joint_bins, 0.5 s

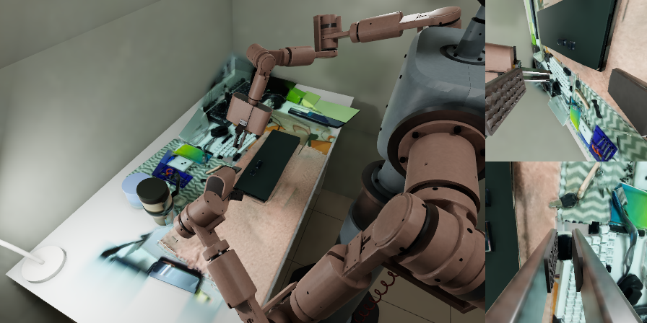R joints -22 83 23 -64 61 78 -40, 534 -90 85, 20 25 -95, 98 -3 21, 13. L joints -106 -79 115 -103 -66 73 146, 447 111 117, 10 -87 -47, 3 48 -88, 82. Camera 137 677 822, 32 -65 -69, -90 -44 0

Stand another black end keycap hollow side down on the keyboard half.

128 126 127 122 128 129 131 28 128 128 128 128 128 128 128 254
